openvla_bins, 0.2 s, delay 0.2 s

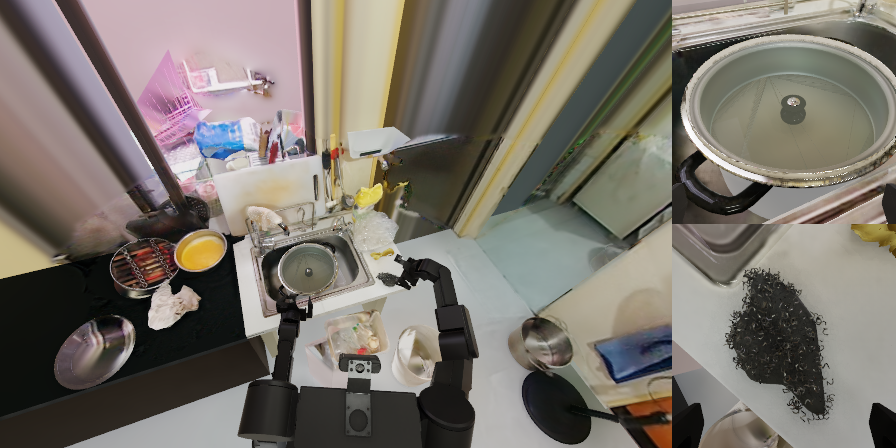R 288 228 1296, -41 31 86, 50 -71 50, 84. L -162 312 1235, 7 -51 86, 100 8 -4, 99. Camera 1231, 3 -63 -78

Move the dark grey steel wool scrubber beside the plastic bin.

129 127 129 124 128 124 216 128 128 128 128 128 128 253
